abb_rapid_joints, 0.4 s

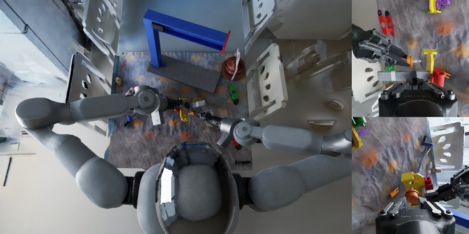R joints 14 23 -91 134 -33 -18 -14, 357 -50 163, 49 63 -60, 26 55 79, 27. L joints -18 -35 74 -126 25 -3 41, 386 -5 191, 25 -56 -79, 0 82 -58, 10. Camera -8 28 1217, 31 1 -95, 2 -100 -1
T_ROB_R: MoveAbsJ [13.7,22.6,-90.9,134.3,-32.5,-17.9,-14.3], vmax, fine, tool0;
T_ROB_R: g_MoveTo 27.1;
T_ROB_L: MoveAbsJ [-18.3,-34.8,73.8,-125.8,25.3,-3.4,41.4], vmax, fine, tool0;
T_ROB_L: g_MoveTo 10.0;

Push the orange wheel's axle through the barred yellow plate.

T_ROB_R: MoveAbsJ [13.6,25.1,-89.9,134.6,-28.2,-21.2,-16.7], vmax, fine, tool0;
T_ROB_R: g_MoveTo 0.0;
T_ROB_L: MoveAbsJ [-18.3,-35.0,73.8,-125.6,25.3,-3.5,41.6], vmax, fine, tool0;
T_ROB_L: g_MoveTo 0.0;
